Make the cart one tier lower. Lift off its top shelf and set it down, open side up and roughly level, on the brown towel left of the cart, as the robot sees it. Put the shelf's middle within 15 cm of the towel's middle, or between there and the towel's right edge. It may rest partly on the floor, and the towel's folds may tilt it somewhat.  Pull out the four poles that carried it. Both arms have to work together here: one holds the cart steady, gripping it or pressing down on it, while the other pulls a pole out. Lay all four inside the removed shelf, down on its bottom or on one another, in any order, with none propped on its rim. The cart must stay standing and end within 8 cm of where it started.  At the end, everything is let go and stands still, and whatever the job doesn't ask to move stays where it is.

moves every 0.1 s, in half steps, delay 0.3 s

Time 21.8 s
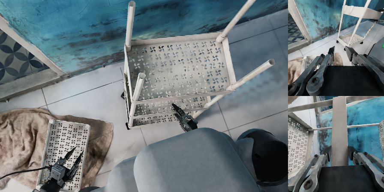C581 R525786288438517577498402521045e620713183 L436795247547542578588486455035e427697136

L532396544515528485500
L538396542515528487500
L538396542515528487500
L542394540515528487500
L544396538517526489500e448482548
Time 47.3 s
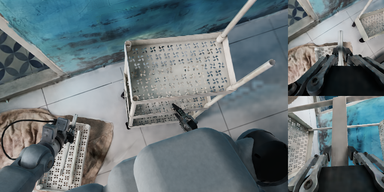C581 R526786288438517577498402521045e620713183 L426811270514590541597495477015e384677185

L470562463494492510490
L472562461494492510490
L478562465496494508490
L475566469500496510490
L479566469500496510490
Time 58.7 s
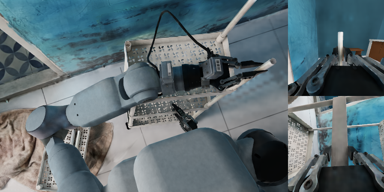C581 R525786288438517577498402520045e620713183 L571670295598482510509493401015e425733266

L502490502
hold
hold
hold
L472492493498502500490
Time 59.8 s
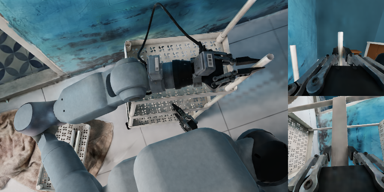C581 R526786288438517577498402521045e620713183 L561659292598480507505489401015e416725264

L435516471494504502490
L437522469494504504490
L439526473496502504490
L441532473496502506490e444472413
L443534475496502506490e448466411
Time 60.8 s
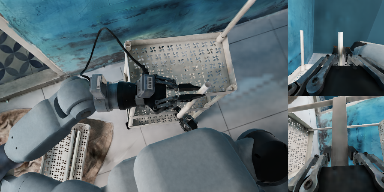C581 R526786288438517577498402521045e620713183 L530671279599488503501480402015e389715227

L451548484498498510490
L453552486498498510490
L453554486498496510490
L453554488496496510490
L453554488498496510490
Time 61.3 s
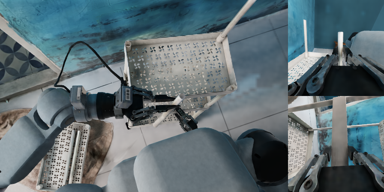C581 R526786288438517577498402521045e620713183 L517683274600496504503479402015e384703206

L452556490498496510490
L452558490495496512490
L454558490495496512490
L454560490497494512490
L456560490498494510490
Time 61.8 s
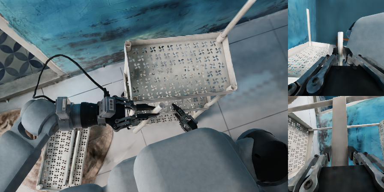C581 R526786288438517577498402521045e620713183 L507695271600504507508478403015e383690192

L456560490495494512490
L454562490495494512490
L454560490495494512490
L456560490495494512490
L456560492495494512490
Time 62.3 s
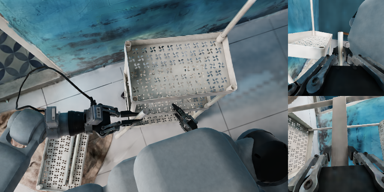C581 R526786288438517577498402521045e620713183 L496710269598514512515478404015e385676183

L456560492495492512490e508456496
L456562492495492512490e508454500
L456564490495492512490
L458560492495492512490
L456562492495492514490
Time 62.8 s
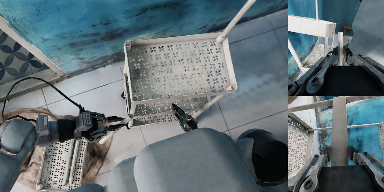C581 R526786288438517577498402521045e620713183 L484726267595526517523478405015e387665180

L456562492495492514490
L458562492495490512490
L458562492495490512490
L456562490495490514490
L456560492495490514490
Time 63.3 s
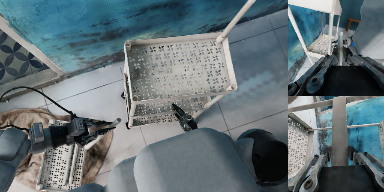C581 R526786288438517577498402521045e620713183 L473741265590537523533479408015e388659180

L458562492495490512490
L458562492495488512490
L458562492493488514490
L458562490493488514490
L458562492493488514490
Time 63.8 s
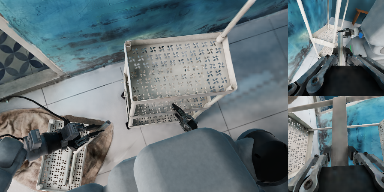C581 R526786288438517577498402521045e620713183 L464755264583547529542481411015e389656180

L458562490493488514490
L458562492493488514490
L458562490493486514490
L460562490493486512490
L460562490491486512490
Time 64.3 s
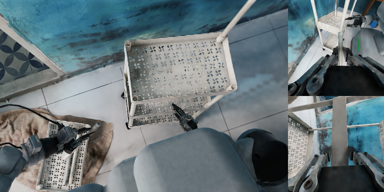C581 R526786288438517577498402521045e620713183 L453770263573559535554483417015e388656182

L458564492491486514490e493510514
L460562492491486516490e493508514
L460562490491484514490
L460560492491484514490
L459562488491484514490
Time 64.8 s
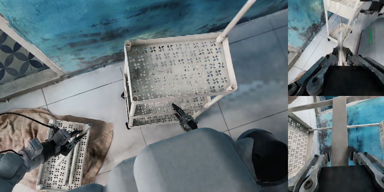C581 R526786288438517577498402521045e620713183 L442786262560569540566486426015e387659183

L460560492491482514490
L458562490489480516490
L462558490489482514490
L462558490489480514490
L458560492489478514490
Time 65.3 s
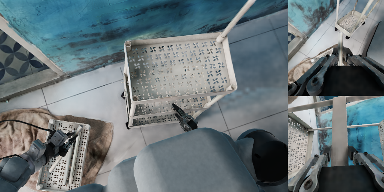C581 R526786288438517577498402521045e620713183 L431801261543579543578491438015e386664185

L464552490489480512490
L462554490489478514490
L460558492487476515490
L472546491490482510490
L470544495490480510490
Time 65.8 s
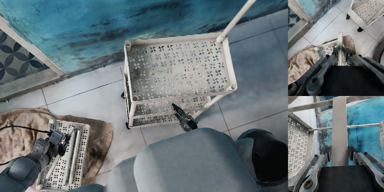C581 R526786288438517577498402521045e620713183 L419816260522588542590498456015e384673185

L458554494487474513490
L474540499492482510490
L474540501492482510490
L466554500490476510490
L476550501492480508490
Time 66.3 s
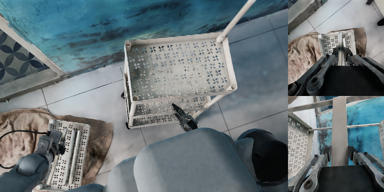C581 R526786288438517577498402521045e620713183 L411829258506594535596504474015e384684185

L484550503496490506490
L494554504
L496554500
L496536498e510536492
L498530498e510530492
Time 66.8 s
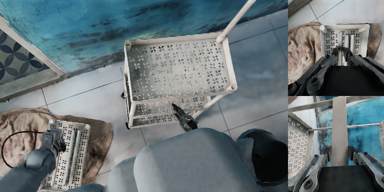C581 R526786288438517577498402521045e620713183 L406842258496595530599508486015e385696186

L498528498
L500526496
L500522496
L502518498
L502518498
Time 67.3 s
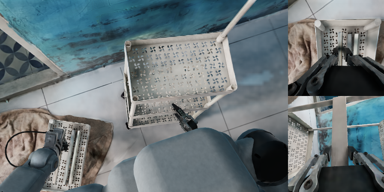C581 R526786288438517577498402521045e620713183 L406849258496595530599509486015e387704186

L502516500
L502516500
L500512502
L502506500500498500514
L502502502500498500513
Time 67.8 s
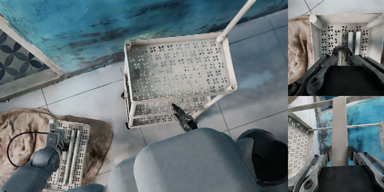C581 R526786288438517577498402521045e620713183 L406854258496596529599509486015e388708186

L502500502500500498511
hold
hold
hold
hold
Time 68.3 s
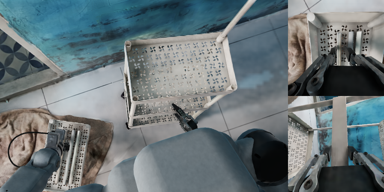C581 R526786288438517577498402521045e620713183 L406855258496596529599508487026e389708187

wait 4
L500472500
L500444500
L514416511504504498500
L533402518508508496500
L552402538516516491500
L566410553523522487500
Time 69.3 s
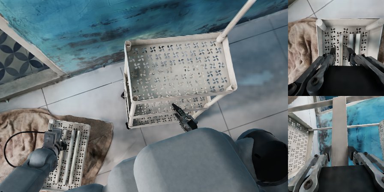C581 R526786288438517577498402521045e620713183 L405847259496595530599508487026e387702186

L565412557523524485500
L559410557523524485500
L551406560525524487511
L549406556523522487511
L550402554521522487508
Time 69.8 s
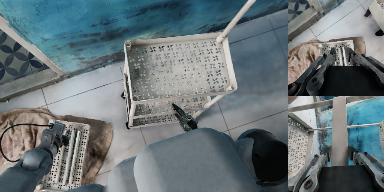C581 R526786288438517577498402521045e620713183 L418821271512588546595502470026e384684185

L548400554523522487500
L546398552523520487500
L544400548521520487500
L546398548521518487500
L544398548521518487500
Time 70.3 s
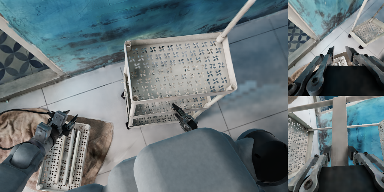C581 R526786288438517577498402521045e620713183 L429799284530576557589499454037e384674185

L548396544519518487500e504468506
L546396546519518489500e502472506
L550400540519518489500
L550400538519516487500
L550396540519516487500
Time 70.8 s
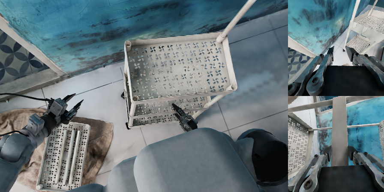C581 R526786288438517577498402521045e620713183 L441770296550559563579499438037e385666184

L550394540519516487500
L554394539519514487500
L554396537517514487500
L558398535517514487500
L558398535519512487500
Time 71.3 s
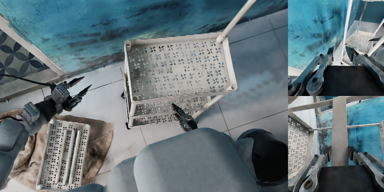C581 R526786288438517577498402521045e620713183 L452747305564544563570501429037e385666184

L565398531517512487500
L569398531517512487500
L571398529517510487500
L573400525517510487500
L579404524517508485500
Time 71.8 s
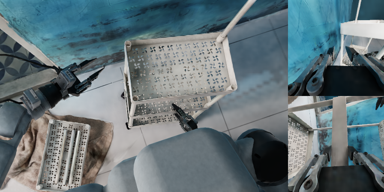C581 R526786288438517577498402521045e620713183 L466722313575528561562504422037e384679186

L583406524515508485500e515626565
L587414518513506487500e523618575
L585414518515504487500
L582432510511506488500
L574448505508504490500
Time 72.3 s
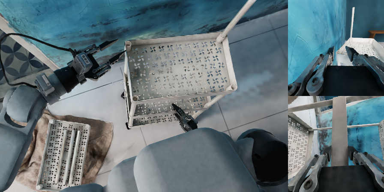C581 R526786288438517577498402521045e620713183 L487698321581509558558507419037e386707199

L570458505506502490500
L572464503504502490500
L572470501504502492500
L572472499504502492500
L574476499504500492500
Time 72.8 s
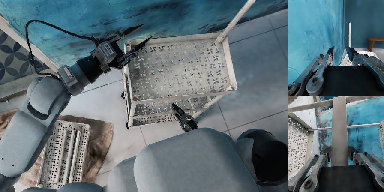C581 R526786288438517577498402521045e620713183 L504684324582497557557507418037e393724216

L576478500502500492500
L578484496502500492500
L578488496502498492500e537520560
L580494494500498492500e537516560
L580496494500500494500
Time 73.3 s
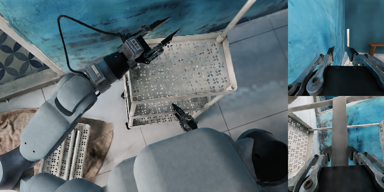C581 R526786288438517577498402521045e620713183 L520678326581490559559507420037e401733231

L580500496500500494500
L576504498498498494500
L550508496
L542508498498500498500e519496531
L540508506498496498500e518494535
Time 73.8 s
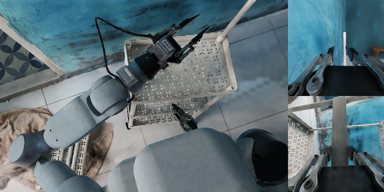C581 R526786288438517577498402521045e620713183 L540676326577484562563504422037e413739245

L546508500
L536506500
L526504503500498498500
L522504505
L522504503e503488520
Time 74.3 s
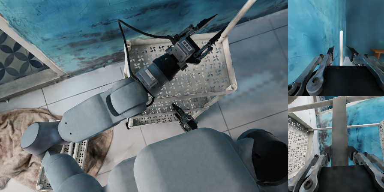C581 R526786288438517577498402521045e620713183 L549677327576483563564502423037e420740253

L518504505e497482522
L516504503
L516504503
L516502503
L510502502
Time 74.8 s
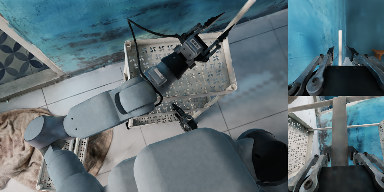C581 R526786288438517577498402521045e620713183 L553678328575483564565502424037e422739257

L506504500e498492510
L504502498e496490508
L502502498
hold
hold
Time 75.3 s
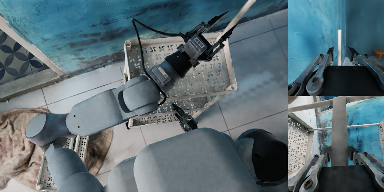C581 R526786288438517577498402521045e620713183 L555678329575482563565501424037e424738259

hold
L516500511498498500500
L527496521
L539492530500500500493
L540492536500500500493e526476547
L536494534500500500491e520470545
L531494527500500502495
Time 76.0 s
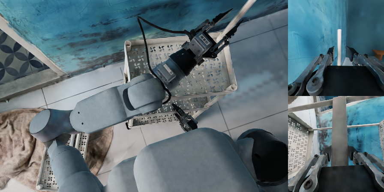C581 R526786288438517577498402521045e620713183 L558677331575483564565501424036e426737262

L517496517500500502470
L508498506500500500472
L502500502500500500482
L502500500500500500485
L502500500500500500485
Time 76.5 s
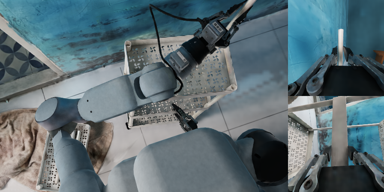C581 R526786288438517577498402521045e620713183 L565676338575483564565501424015e432733271

L502500500500500500485
L504474500
L506448502
L504428502e502446544
L500422502e494434546
L500460502
L500486500
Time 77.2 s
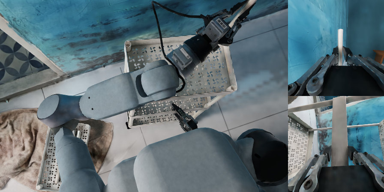C581 R525786288438517577498402520045e620713183 L566669338575484564565499424015e433730274

hold
hold
hold
R500502500500500500536 L474488491506500504490
R500502500500500500536 L449476480510502510490
R500500500500500500532 L445470477512502511490e427450485
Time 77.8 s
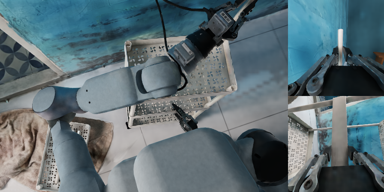C581 R526786288438517577498402521045e620713183 L566664338575483564565501424015e431723278

R500496502500500500514 L445468479515502513490e419438480
L439474483517504517490
L437474487517504517490
L432478489517502519490
L428484489517502521490
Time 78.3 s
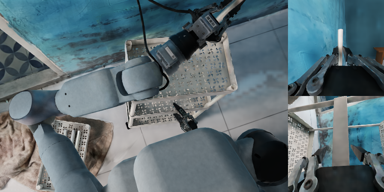C581 R526787288438518577498402521079e620713183 L553659334578485560562515423015e416713272

L430486491515502519490e429446441
R511496486 L430494491513502517490e435454435
R523494473 L431504487513502519490
R528496467 L432508489511500517490
R532496467 L435512487509500514490
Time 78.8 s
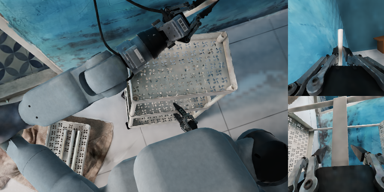C581 R526786287438517577498402521080e621712183 L538657331582491557556533425015e400703261

R536496466 L433520485507500514490
R538500466 L435522487505498514490
R541500472 L439530487503498512490
R547500478 L441538483502498510490
R547500480 L443540485500496510490
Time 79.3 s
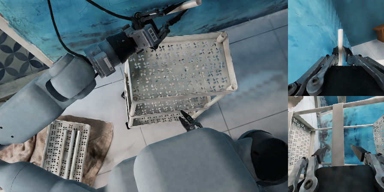C581 R533784280438517577499402520080e624704182 L521661328583498556550547427015e388697242

R543502484 L447542482498496508490e485504427
R541502488 L449546480498496508490e489504425
R537500490 L451546482496496508490
R522502493 L453548482496496506490
R508504496 L453552482496496506490
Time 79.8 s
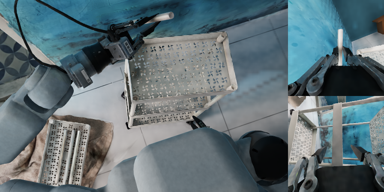C581 R544783275438517577498402521080e628696183 L505671324581506558547552429015e382694222

L455554480494496506490
L457556480492494504490
L457560478490494504490
L459560478490494504490
L459558480490494504490
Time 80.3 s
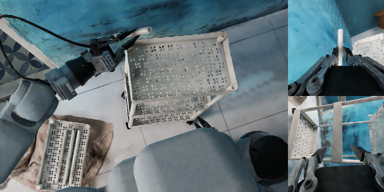C581 R547783274438518577498402521080e629693184 L494681320578511561548552429015e381691205

L461562478490492504490
L463560478490492504490
L463562476490494502490
L461562476488492501490
L463564478488492501490
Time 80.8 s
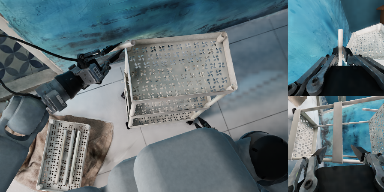C581 R547783274438518577498402521080e629693184 L483696315573519565551547428015e383682188

L465560476488492501490
L463564476488490501490
L465560476488492501490
L467562474486492499490
L463564476486490499490e513458485
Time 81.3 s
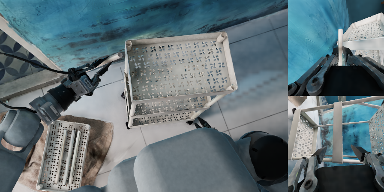C581 R547783274438518577498402521080e629693184 L474709311569525568555542428015e386674179

L465564478488490501490e511458488
L465564476486490501490
L465562474486490499490
L465562476486490499490
L465564474486490501490
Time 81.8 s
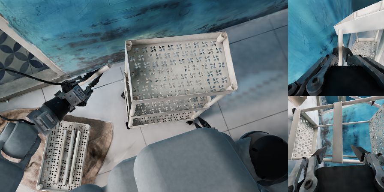C581 R547783274438518577498402521080e629693184 L465725305562534571562535429015e390665174

L463564474486488501490
L465562474486488499490
L467562474486490499490
L465564472484488501490
L465562474486488501490
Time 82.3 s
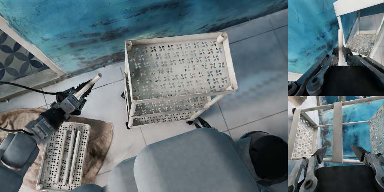C581 R547783274438518577498402521080e629693184 L456740300555542572568527432015e391661173

L465562472486488501490
L463564472484488499490
L465562472484488499490
L465562472484488501490
L467564470484488501490e493494516
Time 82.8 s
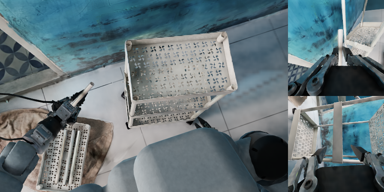C581 R547783274438518577498402521080e629693184 L447754294548551572575520436015e391659174

L467562472486488501490e493496518
L467562472484488501490
L467562470484486501490
L467560470484488501490
L469562471484488501490
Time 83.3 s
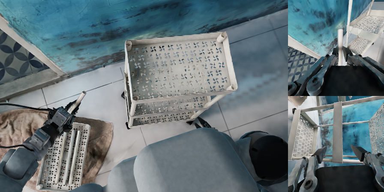C581 R547783274438518577498402521080e629693184 L439769288539560569581513443015e390659176

L465562470484486501490
L467560468484486501490
L465560468484488501490
L465560470484486501490
L465560470484486503490
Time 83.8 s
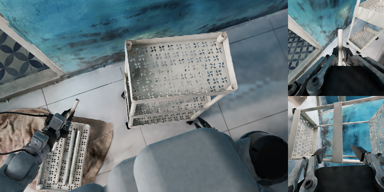C581 R547783274438518577498402521080e629693184 L431782282531569566587508451015e389661178

L467560468484488503490
L465560468484488503490
L463558468484486503490
L465558468484486505490
L464560466482486505490
